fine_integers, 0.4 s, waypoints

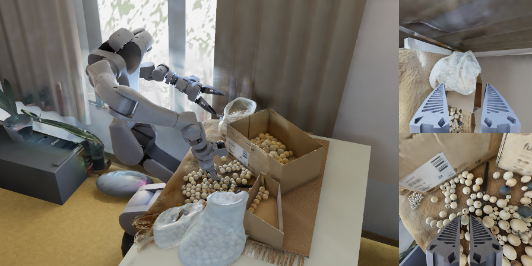R 464 -107 31, 15 38 -91, 49 -83 -27, 26. L 359 268 174, 93 1 -37, 37 -2 93, 119. Camera 880 -1466 1232, -28 78 -56, 94 34 0
46369,-10728,3084,-26958,-6691,-3395,2562,35915,26751,17369,15029,14821,10297,11921

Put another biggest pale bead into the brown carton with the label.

46369,-11659,7041,-26937,-6855,-3507,2228,35915,26750,17369,15029,14821,10297,11921
